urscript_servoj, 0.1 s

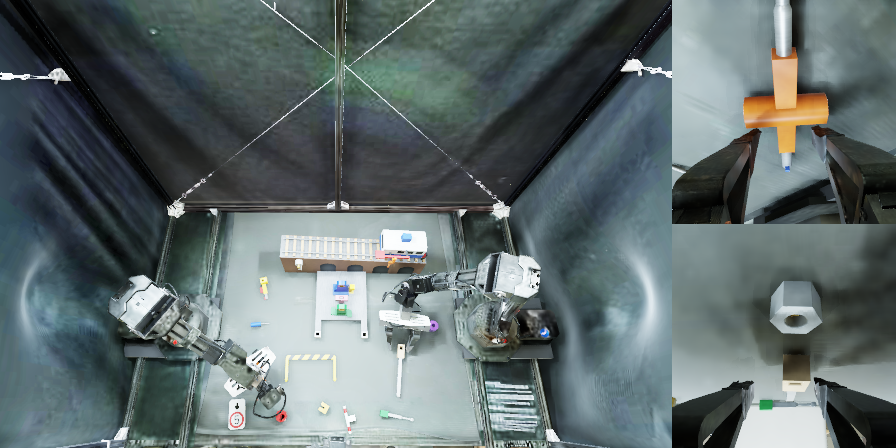R joints -19 10 48 54 55 37, -61 -188 27, -66 10 -74, -12 -99 -3, 46. L joints -33 4 40 4 59 10, -113 264 23, 18 18 -97, -69 72 0, 38. Camera -228 7 1228, 44 0 -90, 0 -100 0
servoj([-0.3373, 0.1702, 0.8301, 0.9386, 0.9649, 0.6397]) # right
rq_move(70) # right
servoj([-0.5734, 0.0732, 0.6920, 0.0653, 1.0306, 0.1739]) # left
rq_move(101) # left

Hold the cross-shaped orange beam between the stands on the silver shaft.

servoj([-0.3264, 0.1914, 0.8440, 0.9525, 0.9553, 0.6411]) # right
rq_move(72) # right
servoj([-0.5688, 0.0731, 0.7067, 0.0662, 1.0265, 0.1721]) # left
rq_move(102) # left
